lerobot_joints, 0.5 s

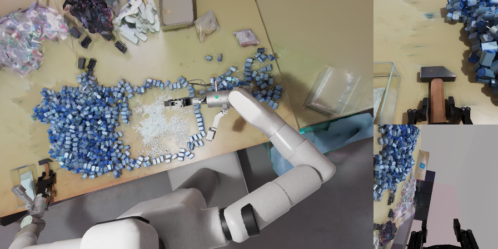R joints 19 59 -34 -99 -58 -46 -26, 397 -99 264, 24 97 0, -23 6 97, 45. L joints -48 86 126 -53 -120 -34 -42, 302 697 20, 83 0 -56, 0 -100 -1, 36. Camera 221 -302 1116, 10 19 -98, -28 -94 -21
{"right_j1.pos": 19.4, "right_j2.pos": 58.6, "right_j3.pos": -34.3, "right_j4.pos": -99.4, "right_j5.pos": -58.1, "right_j6.pos": -45.9, "right_j7.pos": -25.9, "right_grip.pos": 64, "left_j1.pos": -47.6, "left_j2.pos": 86.1, "left_j3.pos": 125.7, "left_j4.pos": -53.0, "left_j5.pos": -120.1, "left_j6.pos": -34.1, "left_j7.pos": -42.2, "left_grip.pos": 51}

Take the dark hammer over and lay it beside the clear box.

{"right_j1.pos": 19.4, "right_j2.pos": 58.6, "right_j3.pos": -34.3, "right_j4.pos": -99.4, "right_j5.pos": -58.1, "right_j6.pos": -45.9, "right_j7.pos": -25.9, "right_grip.pos": 65, "left_j1.pos": -50.0, "left_j2.pos": 90.6, "left_j3.pos": 124.1, "left_j4.pos": -57.1, "left_j5.pos": -114.9, "left_j6.pos": -32.5, "left_j7.pos": -41.0, "left_grip.pos": 60}
